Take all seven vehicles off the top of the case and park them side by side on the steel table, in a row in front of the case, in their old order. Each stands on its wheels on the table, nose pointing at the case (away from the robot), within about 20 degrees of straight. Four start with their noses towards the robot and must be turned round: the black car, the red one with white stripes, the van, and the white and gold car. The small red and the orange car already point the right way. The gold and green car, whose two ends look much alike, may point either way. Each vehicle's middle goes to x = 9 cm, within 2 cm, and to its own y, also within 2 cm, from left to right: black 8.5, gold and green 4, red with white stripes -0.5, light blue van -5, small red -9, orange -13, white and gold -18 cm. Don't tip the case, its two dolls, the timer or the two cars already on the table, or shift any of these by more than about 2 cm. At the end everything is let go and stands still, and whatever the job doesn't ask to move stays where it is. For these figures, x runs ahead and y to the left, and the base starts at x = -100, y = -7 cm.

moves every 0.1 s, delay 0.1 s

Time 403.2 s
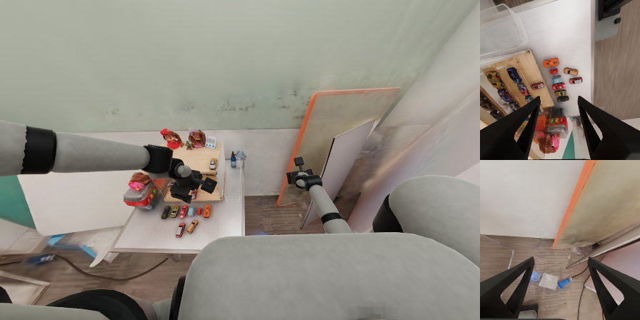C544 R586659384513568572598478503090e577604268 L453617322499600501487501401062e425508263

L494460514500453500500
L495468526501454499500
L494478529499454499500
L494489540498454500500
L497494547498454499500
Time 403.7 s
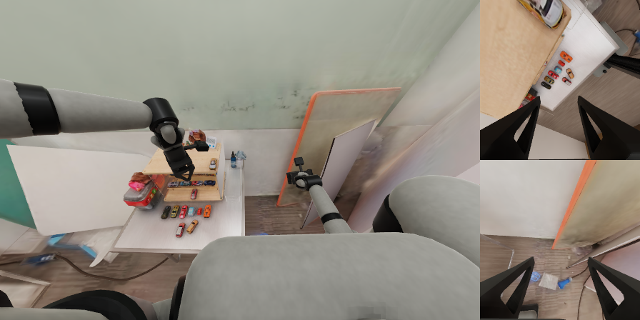C544 R588658382513568572598478502090e578603266 L449598334499600502566503425062e428506267

L499500552498456499500
L499503552498458499500
L503504541498470499500e540509540
L507501531499481499500e539501529
L508497518501492499500
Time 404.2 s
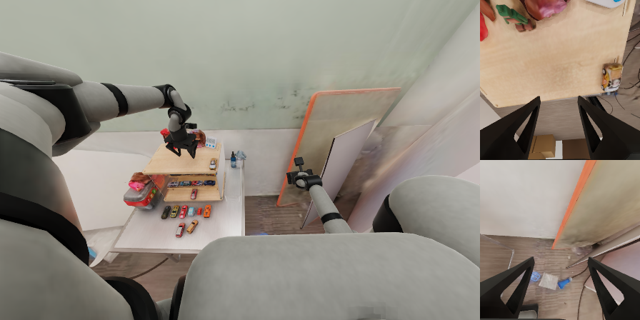C544 R588658382513568572598478502090e578603266 L445598357498600499599502486062e439517289

L507495510
L503497501
L501498500
hold
hold
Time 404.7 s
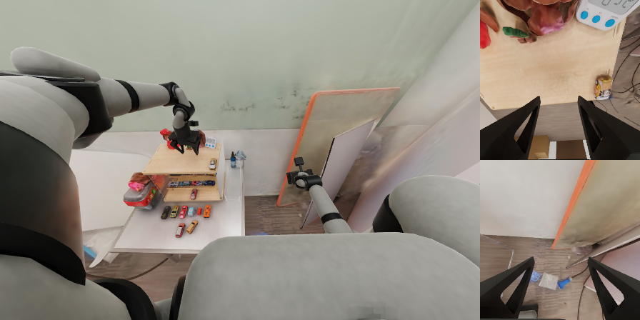C544 R586659384513568572598478503090e577604268 L446598362499600500600501490062e443517293

hold
hold
B498495500
B497490500
B496485500
B495482500
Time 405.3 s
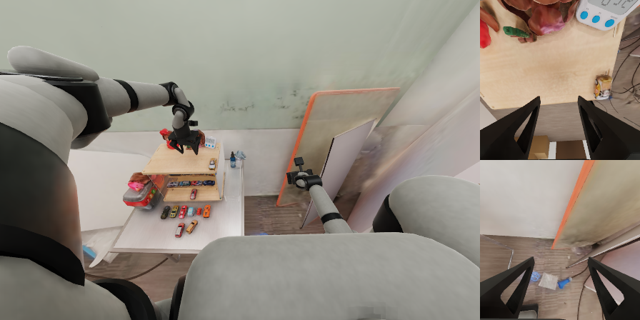C544 R586662386513568572598478503090e576606270 L445601365499600501600501490062e442520296

B494481500
B494481500
B494481501
B494482500
B494482500
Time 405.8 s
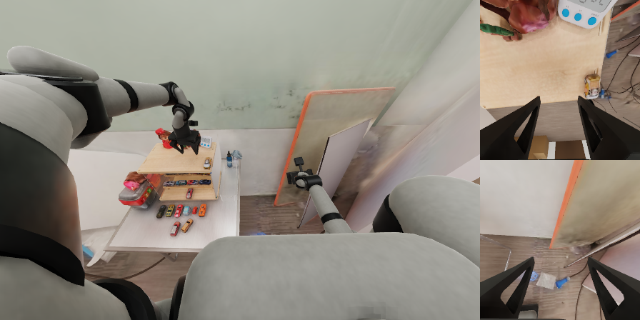C545 R589662380515568572598478500090e576606264 L447601362499600501599501488062e443520293

B493482500
B493481500
B493481500
B494481500
B494481500
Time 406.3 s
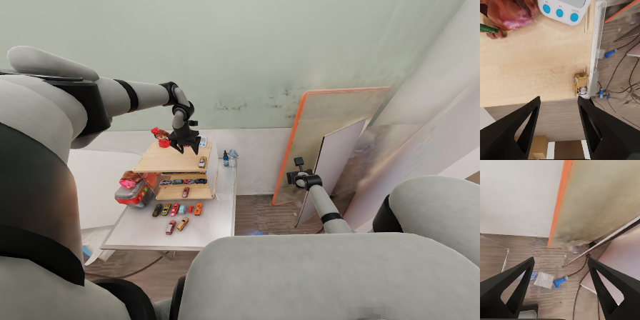C544 R583658385513568572598478502090e573602269 L442597364499600501599501490062e439516295

B494481500
B494481500
B494481500
B494482500
B494482500
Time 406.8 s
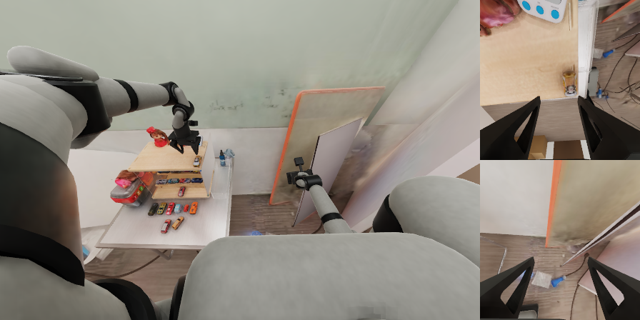C544 R586658384514568572598478502090e575603268 L445597363499600501599501489062e441516295

B494482500
B495486500
B496491500
B497495500
hold
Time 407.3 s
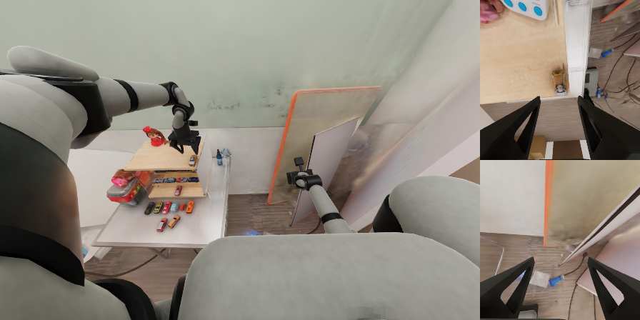C543 R589661385514568572598478502090e578605269 L447599364499600501599501489062e444519296

hold
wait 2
L500508501
L500517501
L500523500
L502524499e511504507
